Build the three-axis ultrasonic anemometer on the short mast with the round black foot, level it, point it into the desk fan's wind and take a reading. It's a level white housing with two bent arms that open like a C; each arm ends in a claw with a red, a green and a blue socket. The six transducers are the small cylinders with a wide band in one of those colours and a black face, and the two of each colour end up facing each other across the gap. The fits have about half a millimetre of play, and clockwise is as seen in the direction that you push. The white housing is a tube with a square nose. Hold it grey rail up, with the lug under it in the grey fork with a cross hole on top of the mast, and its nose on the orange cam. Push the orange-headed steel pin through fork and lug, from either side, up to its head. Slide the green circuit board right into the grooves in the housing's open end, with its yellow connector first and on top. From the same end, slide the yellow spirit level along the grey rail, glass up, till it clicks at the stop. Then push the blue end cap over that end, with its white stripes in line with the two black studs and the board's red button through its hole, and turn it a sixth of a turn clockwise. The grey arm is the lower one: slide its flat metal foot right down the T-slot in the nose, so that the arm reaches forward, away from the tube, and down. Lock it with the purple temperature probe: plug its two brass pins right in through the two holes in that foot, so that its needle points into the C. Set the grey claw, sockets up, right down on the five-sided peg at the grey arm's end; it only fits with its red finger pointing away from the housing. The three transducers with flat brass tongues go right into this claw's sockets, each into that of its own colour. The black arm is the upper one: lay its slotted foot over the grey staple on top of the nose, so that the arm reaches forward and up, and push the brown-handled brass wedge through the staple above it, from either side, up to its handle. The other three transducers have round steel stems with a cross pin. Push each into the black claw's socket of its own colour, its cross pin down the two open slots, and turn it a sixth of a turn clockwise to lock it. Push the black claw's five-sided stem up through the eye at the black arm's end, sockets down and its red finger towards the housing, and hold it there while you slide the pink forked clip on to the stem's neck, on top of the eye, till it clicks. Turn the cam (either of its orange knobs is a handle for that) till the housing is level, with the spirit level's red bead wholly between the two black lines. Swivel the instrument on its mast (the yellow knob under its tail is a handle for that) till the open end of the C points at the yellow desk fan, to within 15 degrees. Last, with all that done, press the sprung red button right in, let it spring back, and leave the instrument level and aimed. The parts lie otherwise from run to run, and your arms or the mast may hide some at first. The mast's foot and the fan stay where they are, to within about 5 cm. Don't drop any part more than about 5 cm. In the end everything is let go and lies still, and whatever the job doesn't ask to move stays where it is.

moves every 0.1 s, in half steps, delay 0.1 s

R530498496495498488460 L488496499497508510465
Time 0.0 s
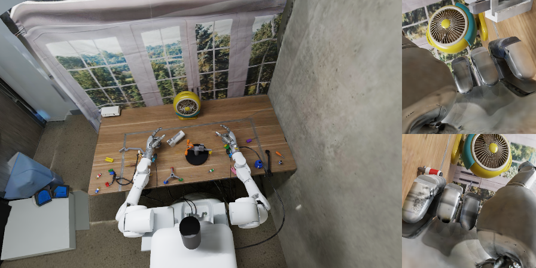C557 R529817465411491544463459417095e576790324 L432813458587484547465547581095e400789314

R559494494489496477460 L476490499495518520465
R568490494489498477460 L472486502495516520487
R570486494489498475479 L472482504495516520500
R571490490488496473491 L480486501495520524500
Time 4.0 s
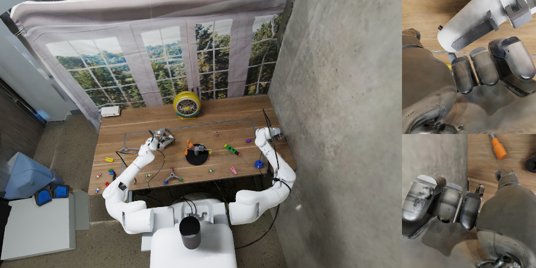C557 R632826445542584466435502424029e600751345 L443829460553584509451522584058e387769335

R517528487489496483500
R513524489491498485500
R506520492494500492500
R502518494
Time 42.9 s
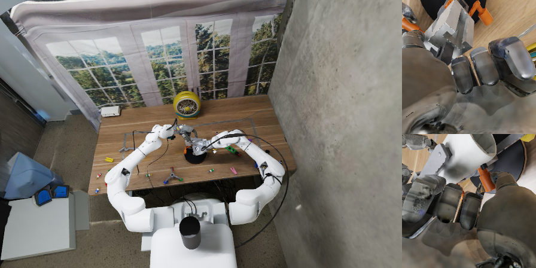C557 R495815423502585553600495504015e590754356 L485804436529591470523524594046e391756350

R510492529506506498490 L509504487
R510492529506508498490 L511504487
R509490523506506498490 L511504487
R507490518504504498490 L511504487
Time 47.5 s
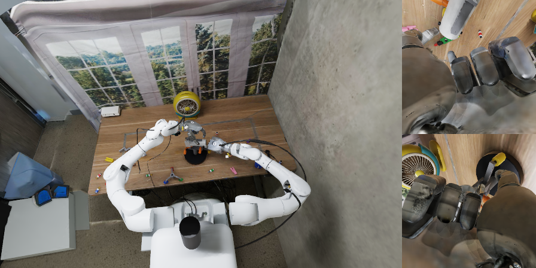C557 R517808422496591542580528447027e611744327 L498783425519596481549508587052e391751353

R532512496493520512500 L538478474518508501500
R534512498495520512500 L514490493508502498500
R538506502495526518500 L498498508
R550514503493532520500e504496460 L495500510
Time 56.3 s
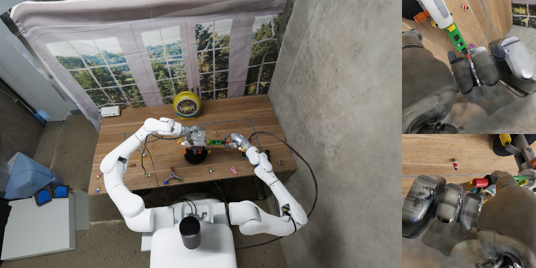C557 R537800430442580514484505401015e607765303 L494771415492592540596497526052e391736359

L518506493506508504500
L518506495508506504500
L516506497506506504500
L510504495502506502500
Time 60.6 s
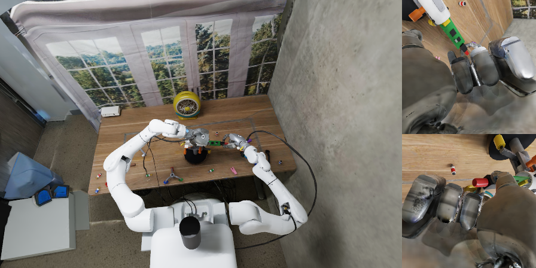C557 R534800428442581509483499401015e607764305 L497773414491589545598499520052e394737361

hold
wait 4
R500500502
R498500504
R496500504
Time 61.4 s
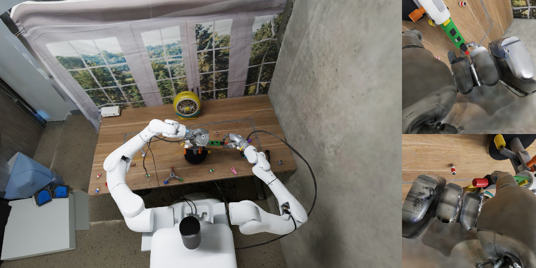C557 R534800429442581509483499401015e607764305 L497773414491589545598499520052e394737361

R496502502
R496502500
R496502500
R494500500
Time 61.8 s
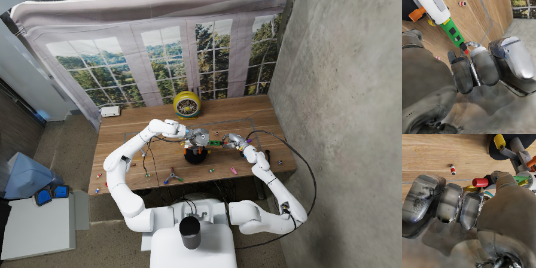C557 R534801429442581509483499401015e607764306 L497773414491589545598499520052e394737361

R494498498
R490498499
R486500501
R484500503
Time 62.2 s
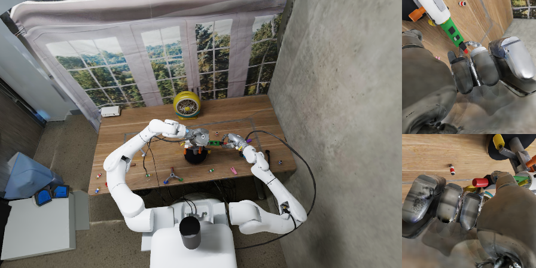C557 R532801429442581509483499401015e607764306 L497773414491589545598499520052e394737361

R484500503
R484500503
R486500501
R486500501
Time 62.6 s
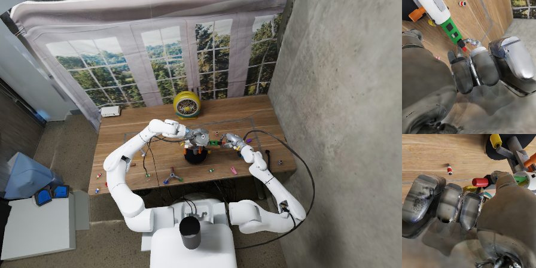C557 R530801429442581509483499401015e607765308 L497773414491589545598499520052e394737361

R484500501
R484500501
R484500501
R484500503
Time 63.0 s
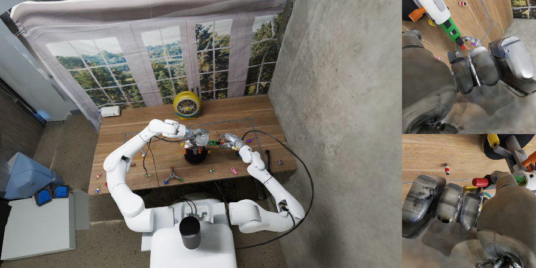C557 R527802429442581509483499401015e606766309 L497773414491589545598499520052e394737361

R484500503
R484500501
R484498501
R486498501
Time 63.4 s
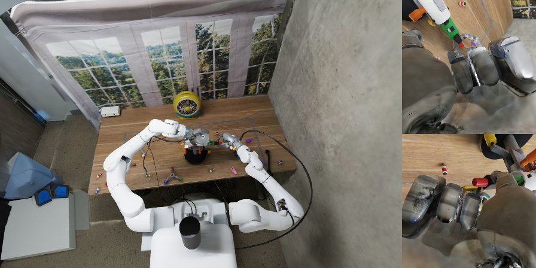C557 R524802430442581509483499401015e605767311 L497773414491589545598499520052e394737361

R484500503
R484500503
R484498501
R484498501
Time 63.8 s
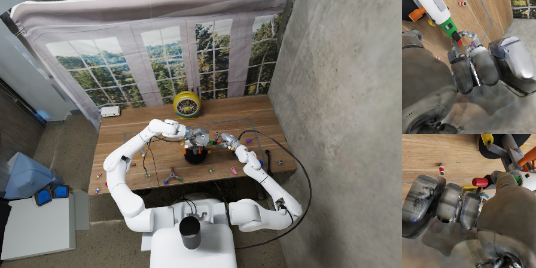C557 R522802430442581509483499401015e605768312 L497773414491589545598499520052e394737361

R482500501
R484500503
R484500503
R484500501
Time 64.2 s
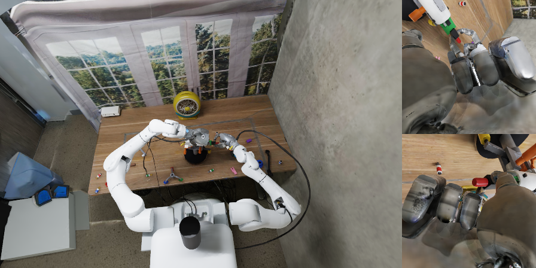C557 R519802430443581509483499401015e604768314 L497773414491589545598499520052e394737361

R500500500
R500500500
hold
hold
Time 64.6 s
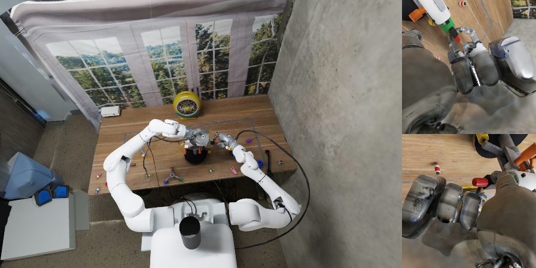C557 R518803430442581509483499401015e603769314 L497773414491589545598499520052e394737361

hold
R500496500500502496490
R498494498498504494490
R496496500
hold
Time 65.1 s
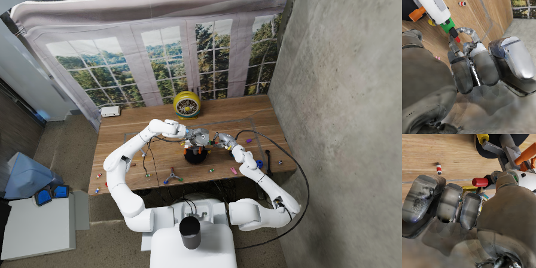C557 R518802430444582510481499402015e603769315 L497773414491589545598499520052e394737361

R498502500
hold
R498500498
hold
R496498500
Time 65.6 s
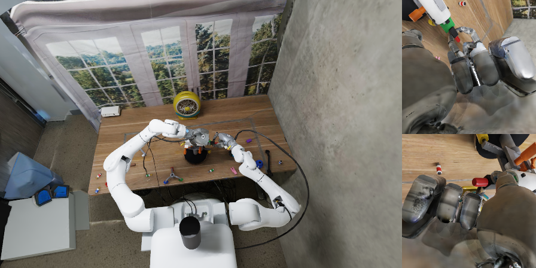C557 R518802430445583510481499402015e603769316 L497773414491589545598499520052e394737361

R496498502
R494500502
R496502504
R490502501
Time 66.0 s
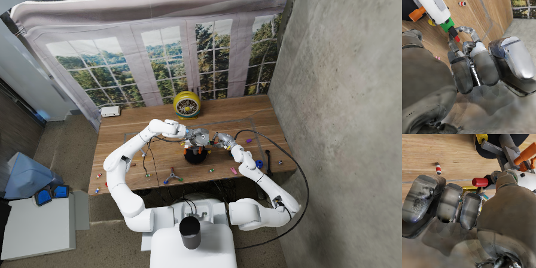C557 R517802430445583510481499402015e603769316 L497773414491589545598499520052e394737361

R486500501
R486500501
R486500501
R484500501
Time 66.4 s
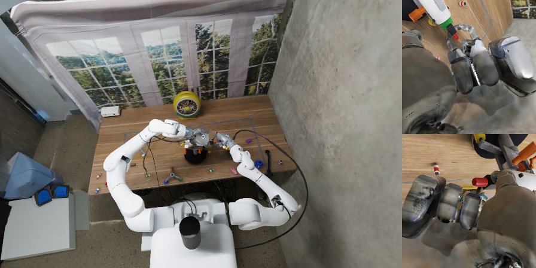C557 R515802431445583510481499402015e602770317 L497773414491589545598499520052e394737361

R484500501
R484500501
R482500501
R484500501
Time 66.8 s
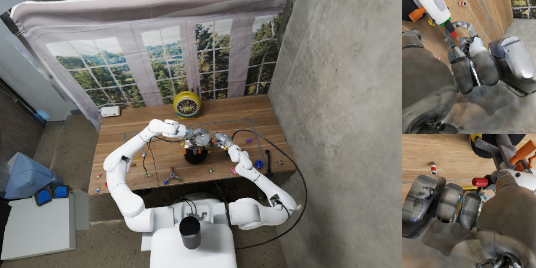C557 R513803431445583510481499402015e601771319 L497773414491589545598499520052e394737361

R484500501
R484500501
R488500501
R492498502
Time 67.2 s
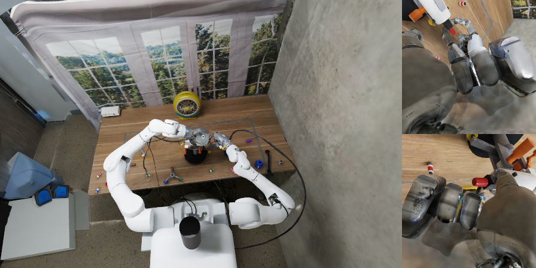C557 R510803431445583510481499402015e599772321 L497773414491589545598499520052e394737361

R494498502
R494498500
R494498500
R494500500
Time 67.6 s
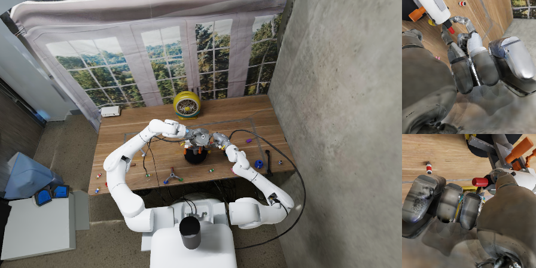C557 R509803431445583510481499402015e599772321 L497773414491589545598499520052e394737361

R492500500
R494500500
R494498500
R494498500
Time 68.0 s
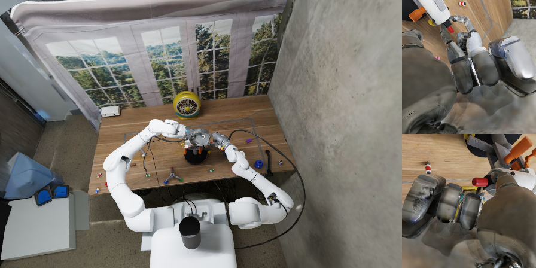C557 R509803431445583510481499402015e599773322 L497773414491589545598499520052e394737361

R494498500
R494500500
R500500500
hold
hold
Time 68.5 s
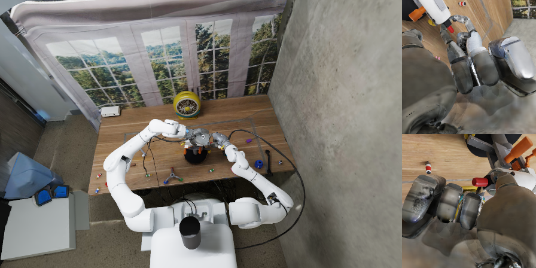C557 R509803431445583510481499402015e598773322 L497773414491589545598499520052e394737361

hold
hold
R500500500500500500514
R500500500500500500511
R500500500500500500509
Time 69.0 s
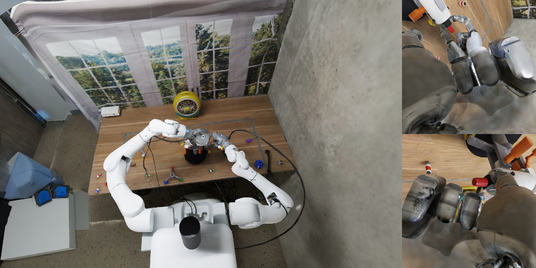C557 R509803431445583510481499402018e599773322 L497773414491589545598499520052e394737361

hold
hold
hold
R504492498 L470504494500492498483
R508484498 L443510486498486494483
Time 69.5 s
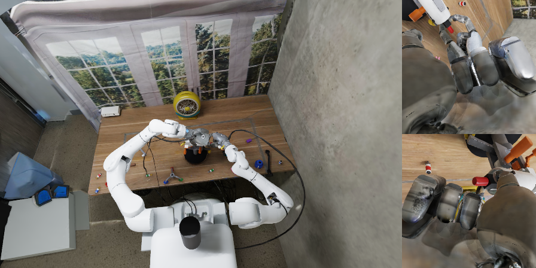C557 R509803431445583510481499402021e599772322 L497773413491589545598499521049e393737360

R514480499 L423516483496482492493
R512484501 L449512485496488494500
R514482499 L449512487496488494500
R518476497 L441512484496484492500
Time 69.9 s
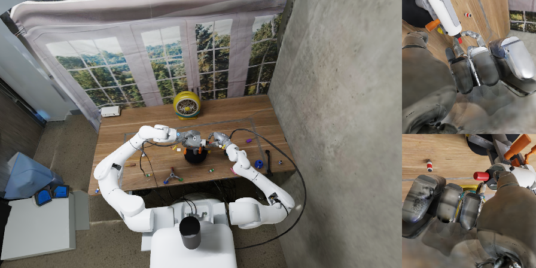C557 R510800431445583510481499402021e600771321 L486775411491590542595495530036e383740351

R524468499 L423518485496480492500
R516478501 L447514487496488496500
R519484521 L447514489496488496500
R524488540 L439512488498486494500
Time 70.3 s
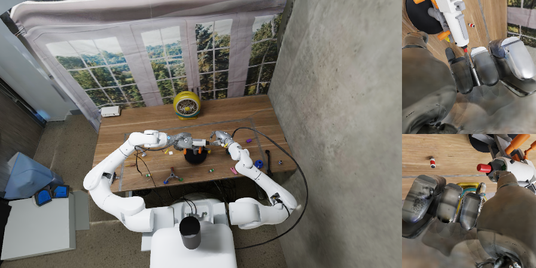C557 R513796431445583509481499402021e601769321 L474777408491591540592492539036e373740339

R533480556 L423518487498482496500
R522482539 L446514491498488498500
R514496541 L446516493498488498500
R509508549 L438516490498484496500
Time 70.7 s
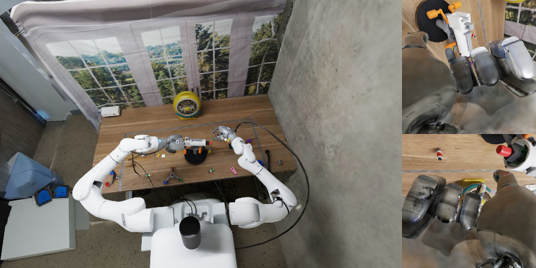C557 R518794439445583510481499402021e601768325 L463779406491592538587489548036e366737327

R510514559 L420520491498482498500
R506508540 L444516493498488498500e485484445
R499504516 L444518495498488500500e489482449
R496502502 L436520492498486498500
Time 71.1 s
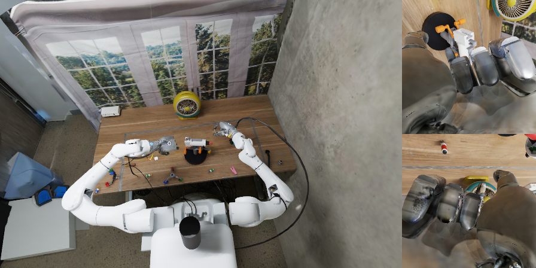C557 R520795448445583510481499402021e599768330 L452781405490592537582487556036e362732315

R496502498 L420524493498482500500
L444520493496488500500
L444522493496488498500
L432524494498484500500e505564456
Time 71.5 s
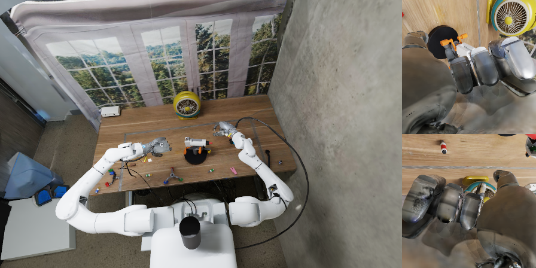C557 R520796448445583510481499402021e599768330 L441784405487593535577487563036e361731305

L422526495498482500500e509598456
L450518495498488496500
L452512501500490496500
L438518500500488500500
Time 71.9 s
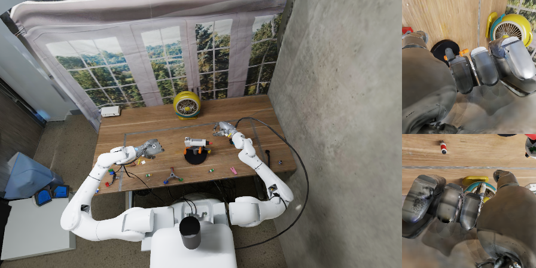C557 R520796448445583510481499402021e599768330 L429788404484593533571487569036e362743299

L424524501498484500500e516560475
L450516499498488498500e513550485
L454514503500490498500
L440516506500488502500
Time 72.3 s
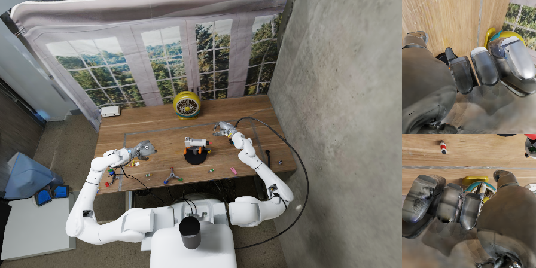C557 R520796448445583510481499402021e599768330 L417792404482593531565488575036e364751294

L428524506498486502500
L452516503498490500500
L452518503500490500500
L440522504500490502500
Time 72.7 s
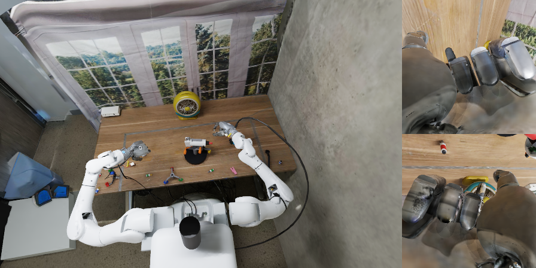C557 R520796448445583510481499402021e599768330 L406795405478593529560489580036e365754292

L430528506498488502500
L452518505498492502500
L454518505500492502500
L443524509500490502500
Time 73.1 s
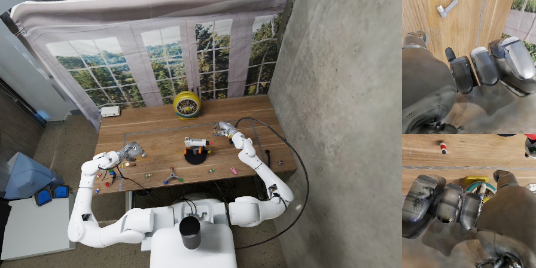C557 R520796448445583510481499402021e599768330 L395799406474593527555491583036e366755291

L431530510498488502500
L454520505498492502500
L455520507498494502500
L445526511500492504500
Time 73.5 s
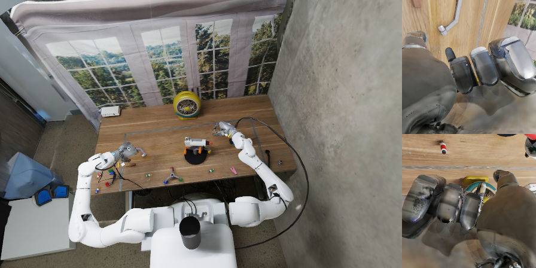C557 R520796448445583510481499402021e599768330 L384804408471592525550492587036e366756291

L431532512498490504500
L457520507498494502500
L455522509498494504500
L445526515500492504500
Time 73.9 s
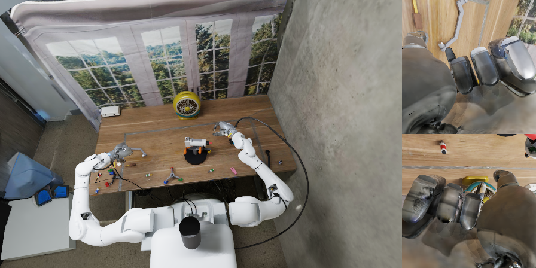C557 R520796448445583510481499402021e599768330 L374809410467592522545495589036e366756293

L433534516498490504500
L457522509498494502500
L457520511498494504500
L447528517500494504500
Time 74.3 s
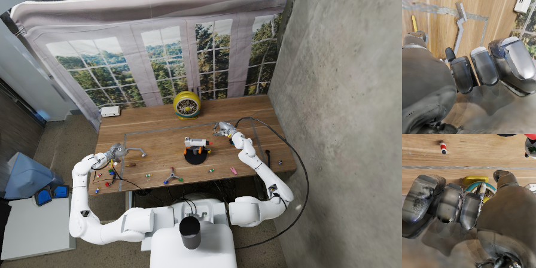C557 R520796448445583510481499402021e599768330 L363814412464591519541497591036e366755296

L435534518498492506500
L457522511498494504500
L457522513498496504500
L447530519498496504500
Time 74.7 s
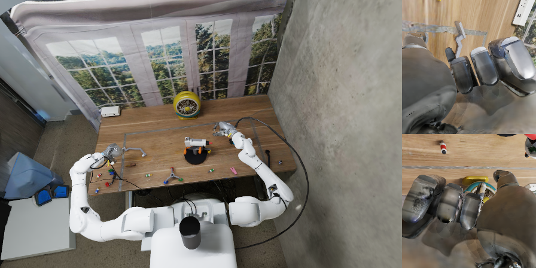C557 R520796448445583510481499402021e599768330 L353820415460590517537499593036e365754300

L437538520498492506500
L459522516500494502500
L465520514498496502500
L461522516498496504500
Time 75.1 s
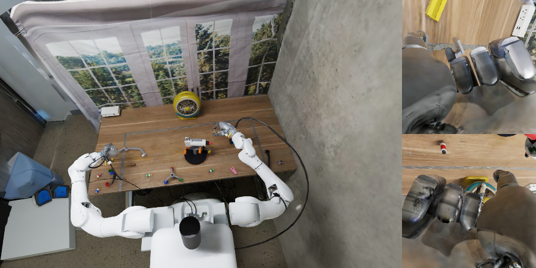C557 R520796448445583510481499402021e599768330 L344826418456589514534502594036e366754305

L463522514
L473518514500498502500
L475514511
L481512509500498500500
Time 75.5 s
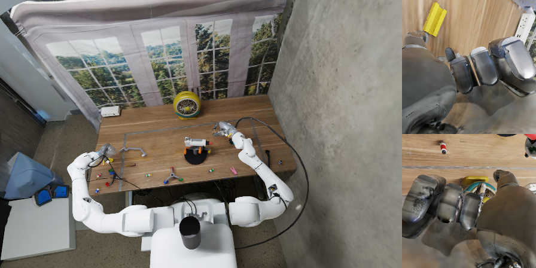C557 R520796448445583510481499402021e599768330 L337830420454588512533504594036e366753311

L486508507
L492510506
L494512504
L496514502
